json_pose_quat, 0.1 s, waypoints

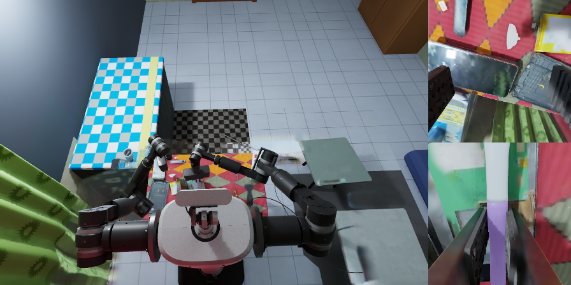R 390 57 37, 0 0 -100, 15 -99 0, 12. L 453 244 136, 0 0 -100, -96 -27 0, 69. Camera -159 -18 1426, 50 -2 -86, -4 -100 0
{"right": {"position": [0.390, 0.057, 0.037], "rotation": [0.001, -0.997, -0.076, -0.001], "gripper": 0.012}, "left": {"position": [0.453, 0.244, 0.136], "rotation": [0.002, 0.797, -0.605, 0.001], "gripper": 0.069}}

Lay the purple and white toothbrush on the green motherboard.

{"right": {"position": [0.390, 0.060, 0.035], "rotation": [0.002, -0.997, -0.076, 0.000], "gripper": 0.000}, "left": {"rotation": [0.002, 0.795, -0.606, 0.004]}}
